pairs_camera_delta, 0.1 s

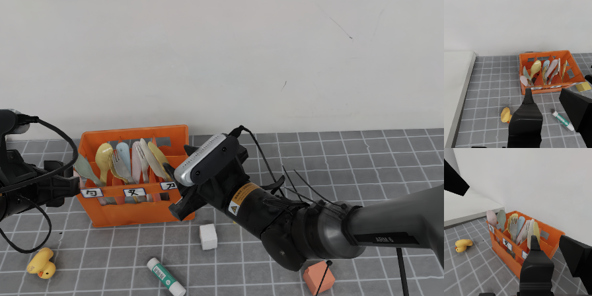R -67 19 580, -71 -37 60, 67 -61 42, 38. L -231 34 495, 7 -10 99, 100 3 -7, 45. Camera 621, -3 -66 -75

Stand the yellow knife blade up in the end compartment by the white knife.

R: position x=+29 y=-3 z=-44 rotation rx=-5.0 ry=+2.8 rz=-0.8 grip=+7 | L: position x=+0 y=+0 z=+0 rotation rx=-0.1 ry=+0.1 rz=+0.1 grip=-1
